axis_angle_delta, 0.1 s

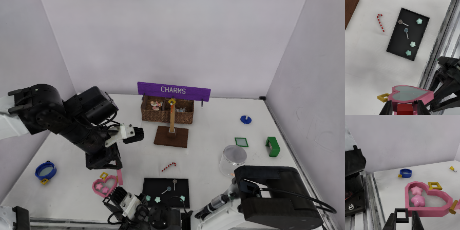R 78 155 141, 42 91 -4, 91 -42 4, 16. L 153 138 234, 13 -36 -92, -94 -35 0, 27. Camera -163 -11 691, 75 0 -67, 2 -100 2

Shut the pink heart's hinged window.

right position: 0.0 0.0 0.0; gripper: 0.4
left position: 0.0 0.0 0.0; gripper: 2.2
